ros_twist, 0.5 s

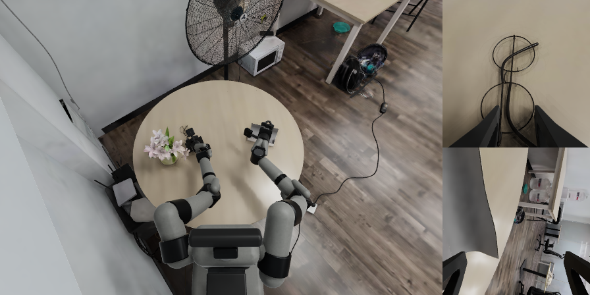R 638 -232 120, 86 -31 -40, 37 -14 92, 89. L 645 212 16, 77 43 -47, 49 -87 0, 31. Camera -82 -3 1201, 49 2 -87, 0 -100 -2

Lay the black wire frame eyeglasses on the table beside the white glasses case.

right_twist: {linear: {x: 0.000, y: 0.000, z: 0.000}, angular: {x: 0.00, y: 0.00, z: 0.00}}
right_gripper: {position: 0.089}
left_twist: {linear: {x: -0.011, y: -0.007, z: 0.037}, angular: {x: 0.00, y: 0.00, z: 0.01}}
left_gripper: {position: 0.026}
